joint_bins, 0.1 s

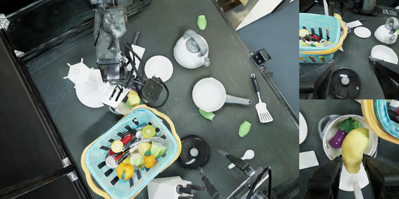R joints -26 4 21 4 54 -63, 156 -112 99, 2 17 -99, 81 57 12, 30. L joints 9 -43 74 -4 -12 -2, 54 175 173, 16 -93 -34, -97 -21 12, 59. Camera 162 39 759, -9 -15 -99, -86 50 0

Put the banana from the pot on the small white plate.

136 123 136 126 125 137 0 128 128 128 128 128 128 255
